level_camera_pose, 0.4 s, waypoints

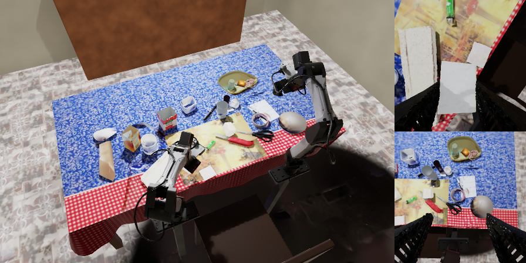R 414 910 923, -19 88 44, 92 1 39, 93. L -27 1121 637, 18 94 30, 77 6 -64, 58. Camera 1233, 0 80 60, 100 0 0
R603727481481588544592501539093 L493780409518594530577506436058

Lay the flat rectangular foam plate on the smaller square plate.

R603728480481588544592501539094 L500785400528594521560500420054
